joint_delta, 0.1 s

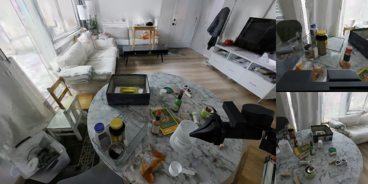R joints -1 77 44 16 -38 -10, 391 91 176, 77 60 -23, 62 -79 -1, 1. Camera 358 433 589, 58 -53 -62, -65 -76 3

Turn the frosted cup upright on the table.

R505503514472509488499
